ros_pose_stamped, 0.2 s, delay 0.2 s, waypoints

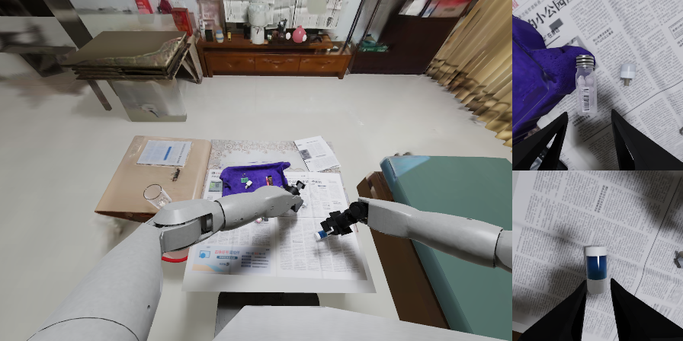R 406 -272 65, -11 32 -94, 95 32 0, 32. L 545 -114 56, 27 -20 -94, -59 -80 0, 57. Base. Camera 160 63 915, 56 0 -83, 1 -100 0
right_pose: {position: {x: 0.4063, y: -0.2719, z: 0.0650}, orientation: {x: -0.572, y: -0.801, z: -0.102, w: 0.140}}
right_gripper: {position: 0.0319}
left_pose: {position: {x: 0.5450, y: -0.1140, z: 0.0562}, orientation: {x: 0.936, y: -0.308, z: 0.159, w: 0.053}}
left_gripper: {position: 0.0566}
base: {forward: 0.0000, left: 0.0000, turn_left: 0.000}

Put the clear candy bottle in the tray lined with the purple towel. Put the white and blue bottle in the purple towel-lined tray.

right_pose: {position: {x: 0.4125, y: -0.2711, z: 0.0666}, orientation: {x: -0.574, y: -0.800, z: -0.108, w: 0.137}}
right_gripper: {position: 0.0323}
left_pose: {position: {x: 0.5524, y: -0.1134, z: 0.0606}, orientation: {x: 0.936, y: -0.306, z: 0.165, w: 0.052}}
left_gripper: {position: 0.0568}
